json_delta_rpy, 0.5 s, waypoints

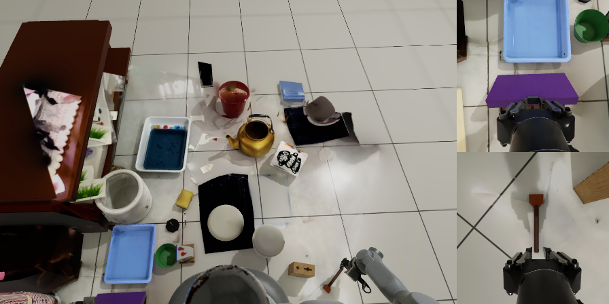R 194 -576 45, 0 0 -100, 73 68 0, 24. L 63 516 141, 14 1 -99, 0 -100 -1, 24. Camera 66 -1 1542, 48 -2 -88, -4 -100 0

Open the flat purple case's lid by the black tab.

{"right": {"position": {"x": -0.1, "y": -0.1, "z": -0.1}, "rotation": {"roll": 0.0, "pitch": 0.0, "yaw": 0.1}}, "left": {"position": {"x": 64.1, "y": -3.0, "z": 7.6}, "rotation": {"roll": -0.4, "pitch": -6.8, "yaw": -0.3}, "grip": 0.21}}
